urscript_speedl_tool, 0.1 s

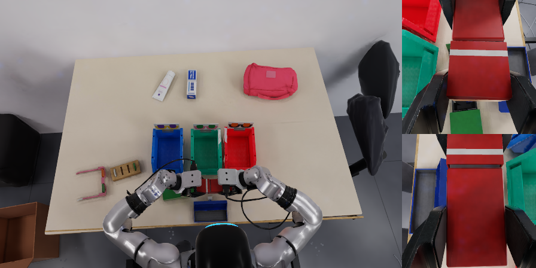R 67 916 212, -67 74 -3, -4 1 100, 45. L 3 915 210, 77 64 3, 3 1 -100, 45. Camera 1035, 0 91 41, 100 0 0

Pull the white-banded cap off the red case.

speedl(in_tool([-0.027, 0.000, -0.014, -0.01, -0.03, 0.04]), a=5) # right
rq_move(255) # right
speedl(in_tool([-0.024, -0.005, -0.031, 0.04, -0.29, -0.02]), a=5) # left
rq_move(255) # left
